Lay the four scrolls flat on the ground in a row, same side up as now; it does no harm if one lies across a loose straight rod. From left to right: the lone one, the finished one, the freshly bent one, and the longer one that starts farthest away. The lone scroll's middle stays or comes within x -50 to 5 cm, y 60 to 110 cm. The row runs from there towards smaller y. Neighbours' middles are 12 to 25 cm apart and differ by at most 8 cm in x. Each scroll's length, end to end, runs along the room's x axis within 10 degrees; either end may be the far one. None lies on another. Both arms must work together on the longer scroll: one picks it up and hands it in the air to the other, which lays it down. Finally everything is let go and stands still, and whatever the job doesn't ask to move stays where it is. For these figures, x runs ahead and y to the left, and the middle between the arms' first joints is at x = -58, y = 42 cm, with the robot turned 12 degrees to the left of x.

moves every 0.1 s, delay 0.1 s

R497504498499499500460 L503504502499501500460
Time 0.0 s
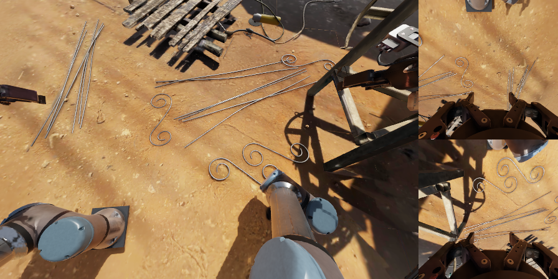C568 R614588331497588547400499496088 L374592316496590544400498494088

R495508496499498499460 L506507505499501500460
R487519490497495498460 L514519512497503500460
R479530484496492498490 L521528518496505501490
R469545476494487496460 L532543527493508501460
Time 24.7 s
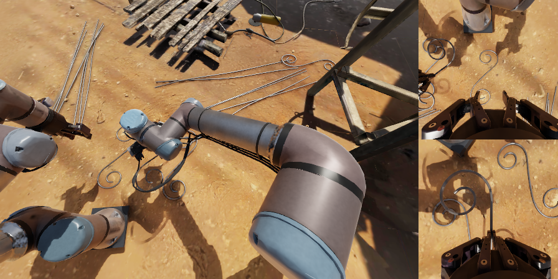C568 R444678304500600500436500577007 L375643309498600505400498497060

R444539495500487500493
R463547496500492500493
R477552497500495500493
R487546498
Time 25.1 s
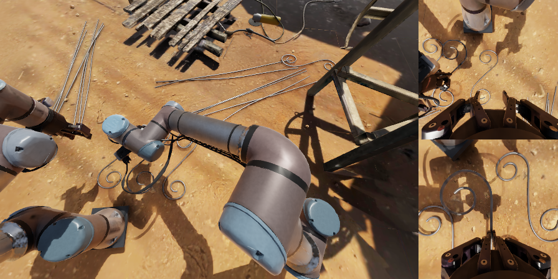C568 R428687303500600500427500569007 L375643309498600505400498497060

R494539499
R497529499
R499522499
R501515499
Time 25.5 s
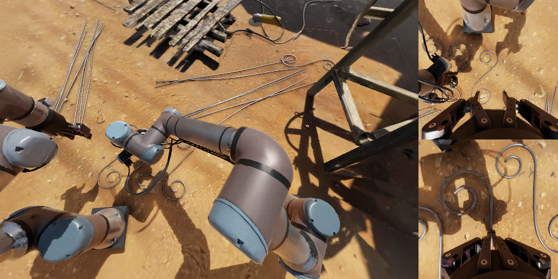C568 R427696303500600500427500568007 L375643309498600505400498497060

R501510499
R501507500
R501505500
R501504500
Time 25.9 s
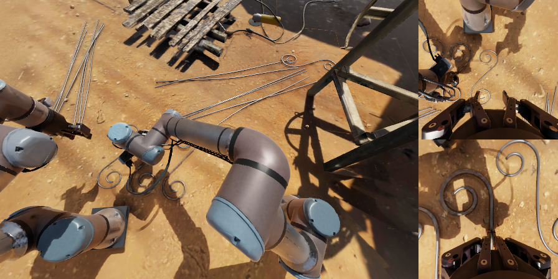C568 R426697303500600500426500568007 L375643309498600505400498497060

R501504499
R501503499
R501502500
R501502500
R501502500500500499540
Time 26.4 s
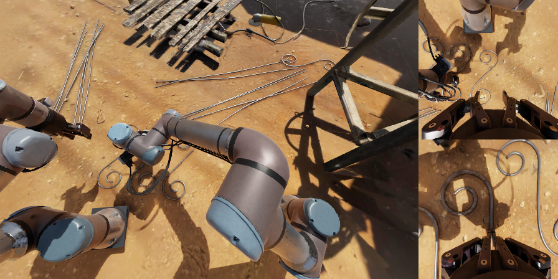C568 R426698303500600500426500568007 L375643309498600505400498497060

R501502500500500499540
R501502500500500499540
R501502500500500499540
R500499500500500500540
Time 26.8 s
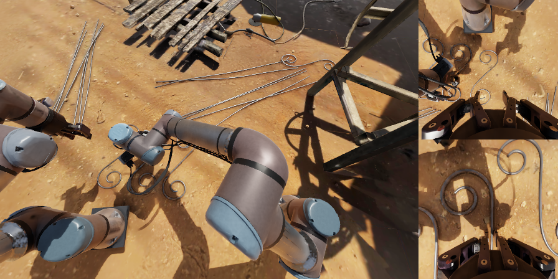C568 R427699303501600500426500568025 L375643309498600505400498497060

R499498500500500500540
R499498500500500500540
R499498500500500500540
R499499500500500500532
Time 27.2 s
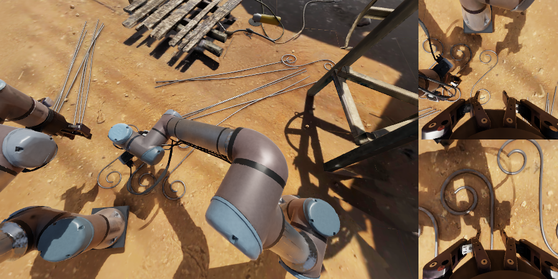C568 R427699303501600500426501568062 L375643309498600505400498497060

R500499500500500500519
R500500500500500500505
hold
hold
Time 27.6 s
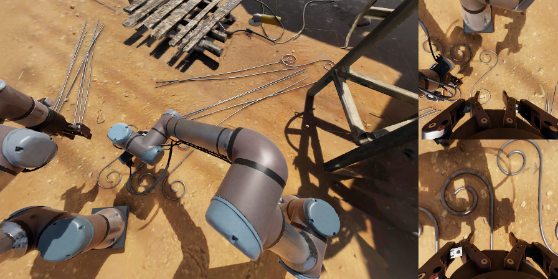C568 R427698303501600500426501568087 L375643309498600505400498497060

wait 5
R500495500
R500489500
R501474500
R500458501
R506446506
R512441512501500500500
R526448524503499499500
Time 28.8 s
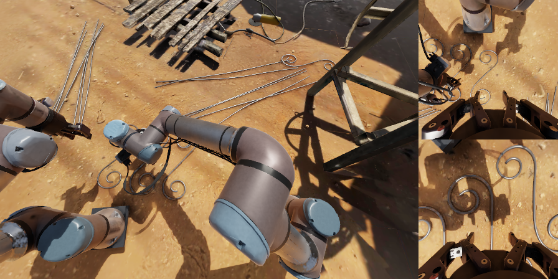C568 R428689303501600500426501568087 L375643309498600505400498497060

R538457534504499498500
R554470547505498497500
R567482557506498496500
R576489565507498495500
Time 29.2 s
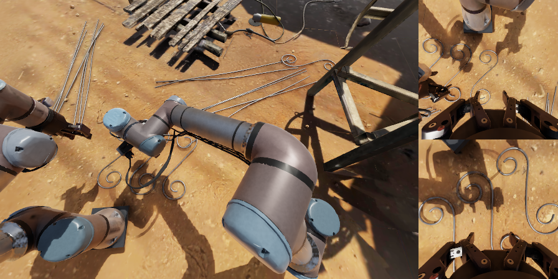C568 R435680310503600502426500567087 L375643309498600505400498497060

R582493569508498495500
R585495571508498494500
R587496572508498494500
R587497573508498494500
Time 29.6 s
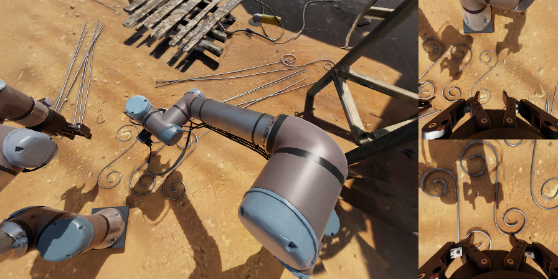C568 R455679326507599509424500566087 L375643309498600505400498497060

R588497573508498494500
R588497573508498494500
R588497573508498494500
R588497573508498494500
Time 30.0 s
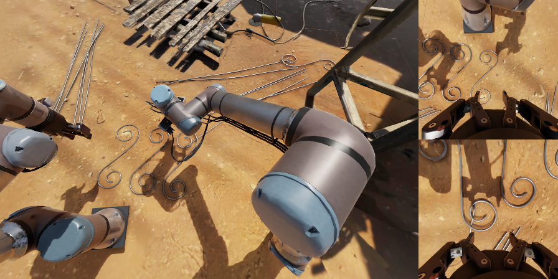C568 R476678344512598515423499564087 L375643309498600505400498497060

R588497573508498494500
R588497573508498494500
R588497573508498494500
R588497573509498494500
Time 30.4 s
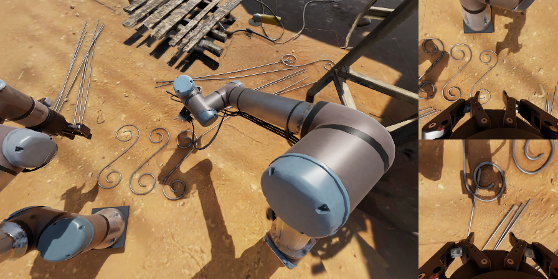C568 R497678361517596522422499563087 L375643309498600505400498497060

R588497573509498494500
R589497573509498494500
R589497573508498494500
R589497573508498494500
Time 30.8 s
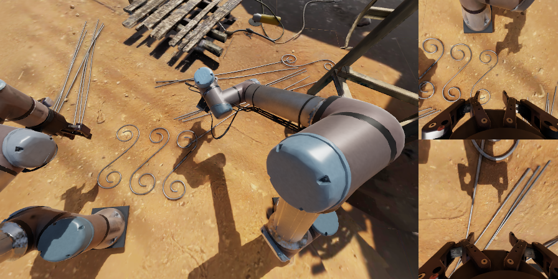C568 R518678378521593529421499561087 L375643309498600505400498497060

R589499573508498494500
R589499573508498494500
R589499573508498494500
R589499572508498494500
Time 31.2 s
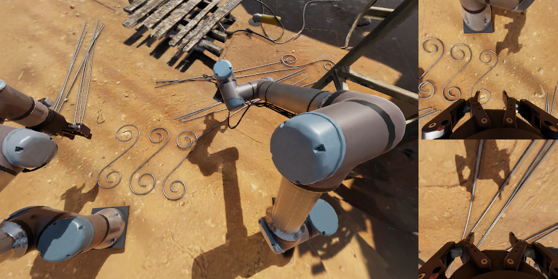C568 R539677396525590536420498560087 L375643309498600505400498497060

R588498573508498494500
R588498573508498494500
R588498573508498494500
R589498573508498494500
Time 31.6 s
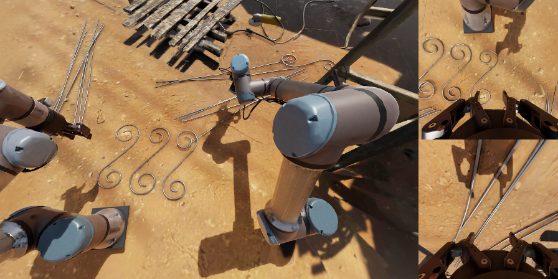C568 R561677413528586542419498558087 L375643309498600505400498497060

R589499573508498494500
R589499573508498494500
R589499573508498494500
R588499573508498494500
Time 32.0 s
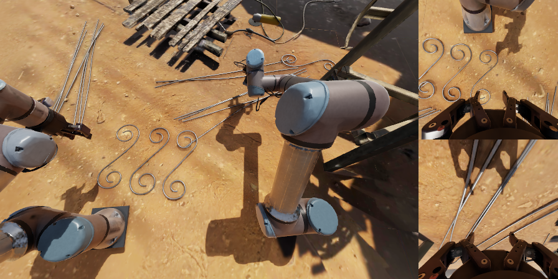C568 R582677430532582548418499557087 L375643309498600505400498497060

R588498573508498494500
R588498573508498494500
R588498573508498494500
R589499573508498494500
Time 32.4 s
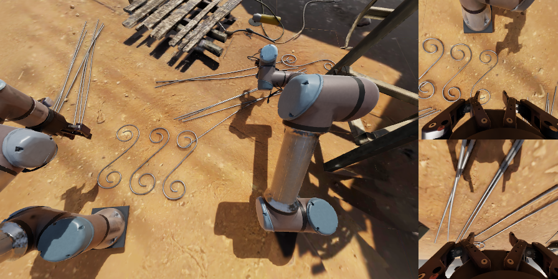C568 R603676448535577554417499555087 L375643309498600505400498497060

R589499573508498494500
R589499573508498494500
R589499573508498494500
R588500572508498494500
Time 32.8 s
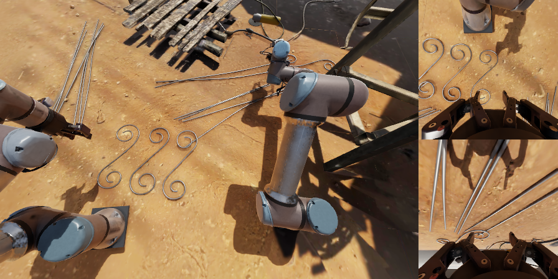C568 R624676465538571559416500554087 L375643309498600505400498497060

R588502572508498494500
R585512570507498495500
R582521568506499495500
R570531559505499497500
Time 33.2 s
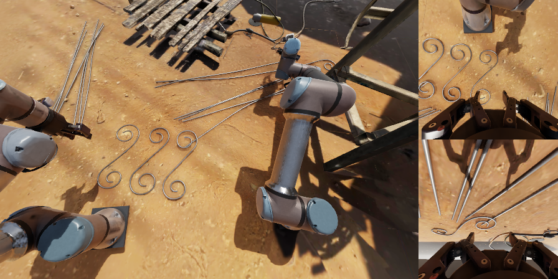C568 R645677483540565564415500552087 L375643309498600505400498497060

R560538551503499498500
R545537538
R533534528
R523527518
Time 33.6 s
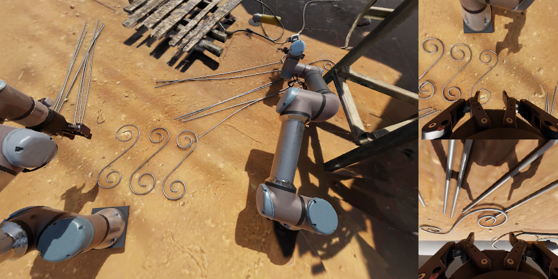C568 R661686497541562567414501552087 L375643309498600505400498497060

R515520512
R509513507
R506507504
R504504502
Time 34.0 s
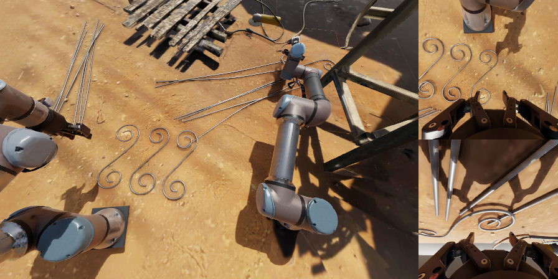C568 R664690499541562567414501551087 L375643309498600505400498497060

R503502501
R502501500
hold
hold
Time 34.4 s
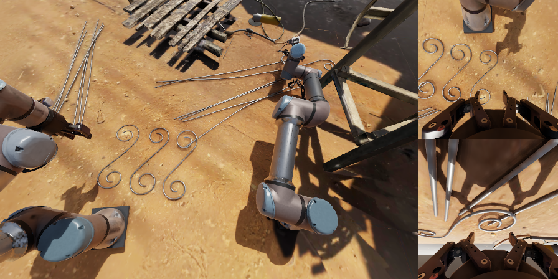C568 R665691500541562567414501551087 L375643309498600505400498497060

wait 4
R500501500
R500502500
R500503500500501500500
R501504500
R501504500
R501503500
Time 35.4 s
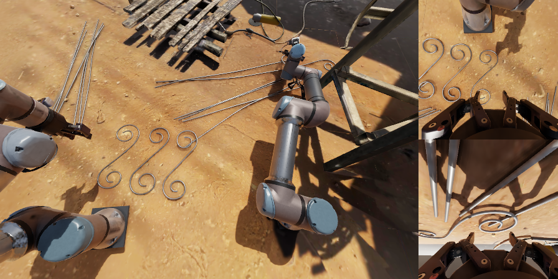C568 R665692500541562567414501552087 L375643309498600505400498497060

R500503500
R500503500501501500500
R500503500
R501503500
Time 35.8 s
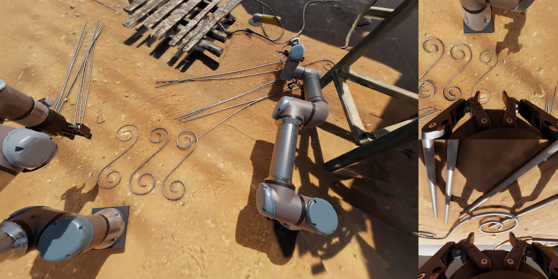C568 R666693500541562567415501552087 L375643309498600505400498497060

R501503500
R501504499
R501503499500501500500
R501503499
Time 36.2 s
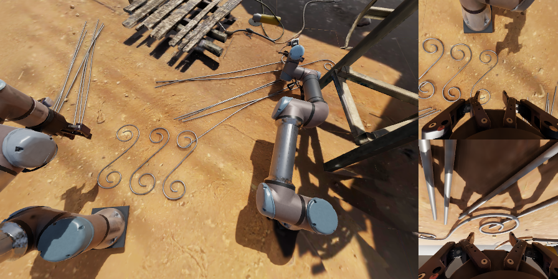C568 R666693499542562567415500553087 L375643309498600505400498497060

R501503499
R500504500
R500504500
R500504500
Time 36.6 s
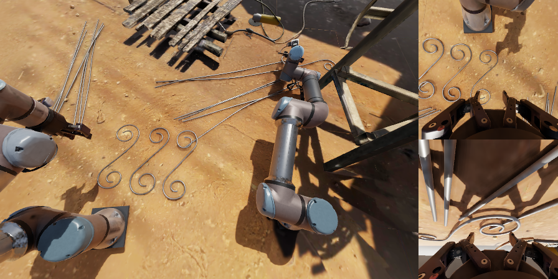C568 R666694499542562566415500553087 L375643309498600505400498497060

R500504500
R500503500
R500502501
R500502501
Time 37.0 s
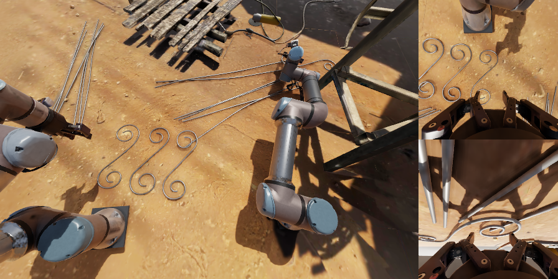C568 R666695499542562566415501553087 L375643309498600505400498497060

R500502501
R500503500
R500503500
R500503500
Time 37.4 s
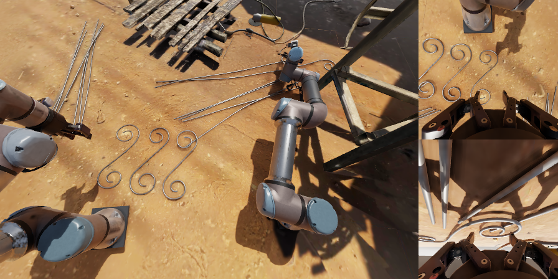C568 R666696499542562566415501553087 L375643309498600505400498497060

R500503500
R500503500
hold
hold
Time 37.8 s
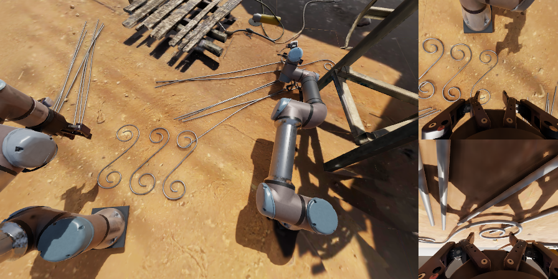C568 R666697499542562566415501553087 L375643309498600505400498497060

hold
hold
hold
R500499500500501500460 L500500500500500500527
R500499500500501500460 L500500500500500500527
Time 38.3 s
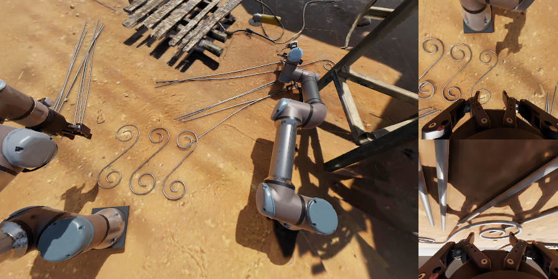C568 R666697499542562566415500553087 L375643309498600505400498497060

R499500500500500500460 L500500500500500500527
L500500500500500500527
R498501500500500500460 L500500500500500500516
R499501500500500500460
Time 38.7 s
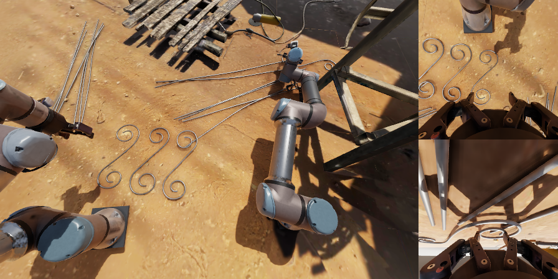C568 R666697499543562566416500554061 L375643309498600505400498497087

R499500500500500500460
R499500500500500500460
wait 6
R498496500
R496492499
R492480496
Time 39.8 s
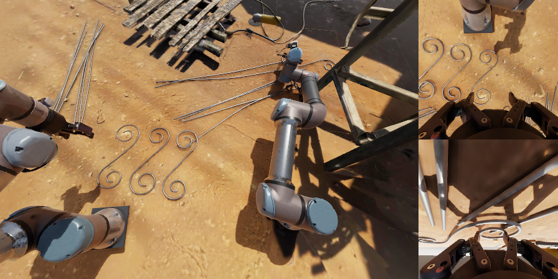C568 R666697499543562566416500554061 L375643309498600505400498497087

R488468494
R479459487501497500490
R471453480501495499490
R456461467501491499490
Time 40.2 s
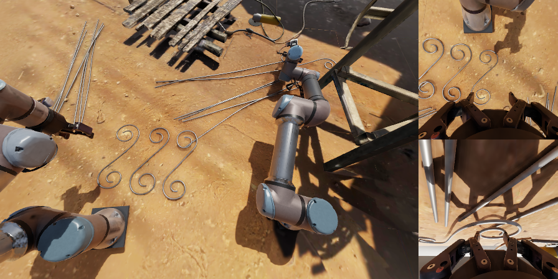C568 R663692498542562566415500553061 L375643309498600505400498497087

R444469456501487499490
R432476445501484499490
R423481437501481500490
R417483432501480500490
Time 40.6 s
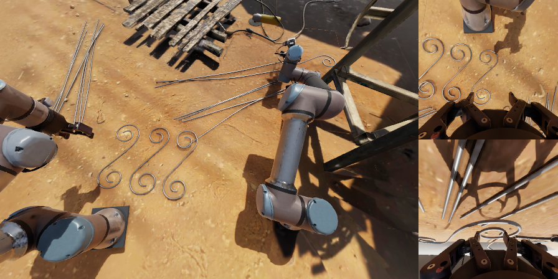C568 R648685487534562570410501543061 L375643309498600505400498497087

R414484429501479500490
R413485428501478500490
R412486427501478500490
R412486427501478500490
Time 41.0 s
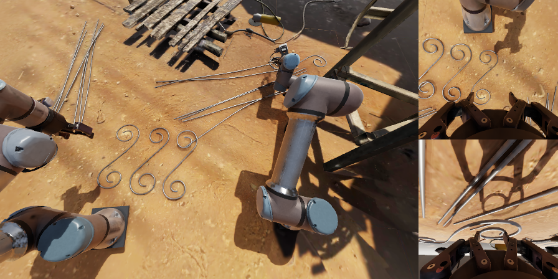C568 R629683472523562575404500529061 L375643309498600505400498497087

R412486427501478499490
R413486427501477499490
R414486426501477499490
R415487425501476500490 L505501503
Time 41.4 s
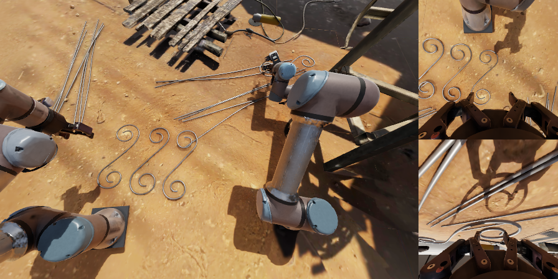C568 R608681455508562578401501510061 L375643309498600505400498497087

R416488423501476500490 L509501506499498500500
R418489421501475500490 L523502513499495500500
R419489420501474500490 L535503521499492500500
R421490418501472500490 L554504531499488499500
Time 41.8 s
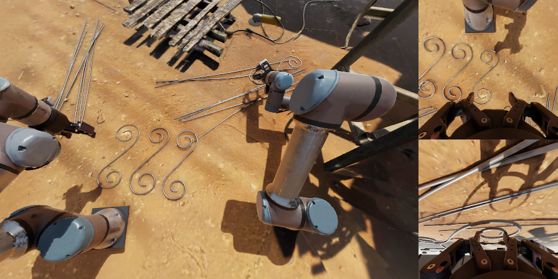C568 R587679437492562578400500490061 L378643310498600504400498495087

R423490416501471500490 L568506540499485499500
R425491414501470500490 L581507547499482499500
R427491412501470500490 L590508551499481499500
R430492410501469500490 L595508553499480499500
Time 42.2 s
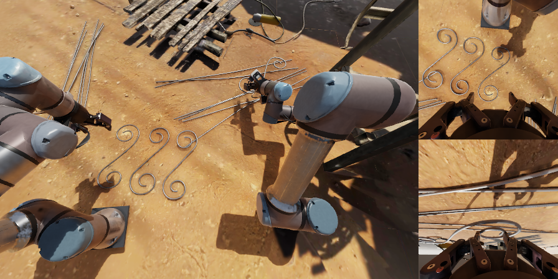C568 R568678417474562574406500467061 L392644318498600503401499484087

R432493408501468500490 L598508554499479499500
R434494406501467500490 L599508555499479499500
R436494405501466500490 L600508555499479499500
R439495403501465500490 L600509555499478499500
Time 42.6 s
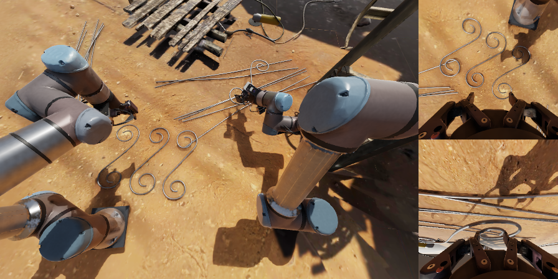C568 R549677392453562563420500440061 L419646333498600502406499465087

R441496402501464500490 L600509555499478499500
R443496400501463500490 L600509555499478499500
R444497400501463500490 L600510555499479499500
R445497400500463500490 L600510555499479499500
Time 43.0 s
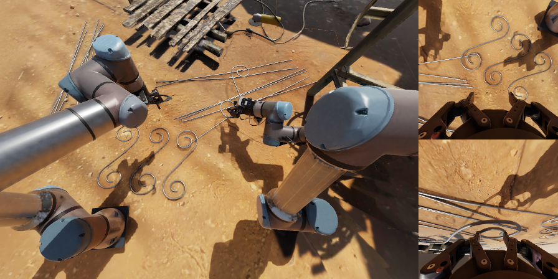C568 R536676371439563548439500421061 L440648344499600501413500450087

R446497401500464500490 L599511555499479499500
R451497408500466501490 L599517551499480499500
R455498415501469501490 L600523547499481500500
R462498428501473501490 L596536537499484500500
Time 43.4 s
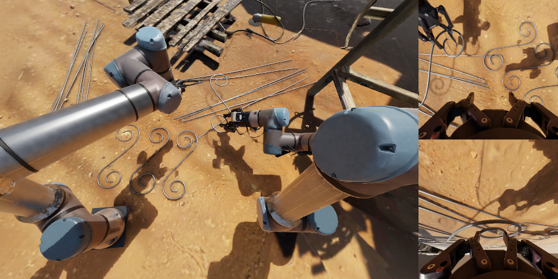C568 R521676345426563525468500405061 L467651359500600500424500435087

R468498439501477501490 L593547528499487500500
R476498455501483500490 L582555517499491500500
R482498467501488500490 L572559508499494500500
R489498480501492500490 L558555502500497500500
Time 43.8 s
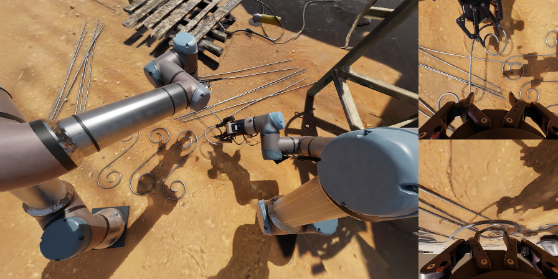C568 R514676332423562512484500401061 L486660364500600499431499428087

R493498489500495500490 L547550498
R497498495 L535539497
R498498498 L525530498
R499497500 L516519499
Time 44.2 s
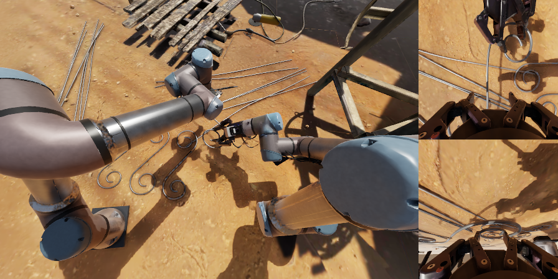C568 R512676328422563508490500401061 L499673364500600499432499426087

R499497501 L509512500
R500497502 L505506500
R500498502 L502504500
L501502500
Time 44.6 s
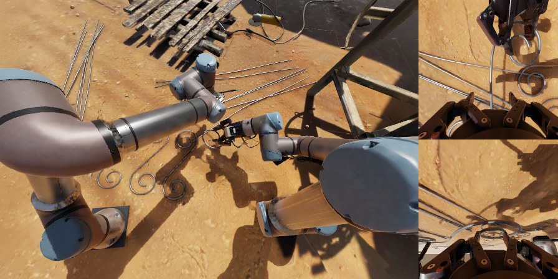C568 R511676328422562508490500400061 L501675364500600499432499426087

hold
hold
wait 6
L497505503499499499460
L494510506499498498460
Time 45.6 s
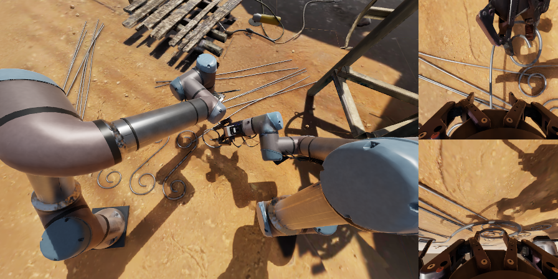C568 R511675328422562508490500400061 L501676364500600500432499426087

L493512507499498498460
L492513507
L494510505500498499460
L496507503500499499460
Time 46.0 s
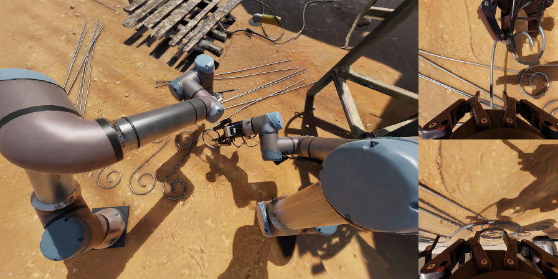C568 R511676328422562508490500400061 L500678365501600499434500425054

L497504502500499500460
L498502501500500500460
L499501500500500500460
L499501500500500500473
